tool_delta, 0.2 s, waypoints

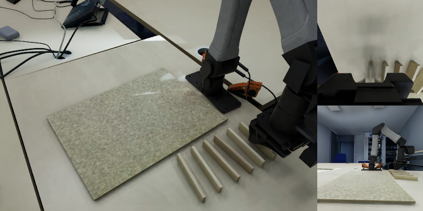R 236 476 393, -1 100 4, -88 1 -48, 30. Camera 496, -1 68 73, 100 1 0

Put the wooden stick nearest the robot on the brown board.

R506502501499502501500
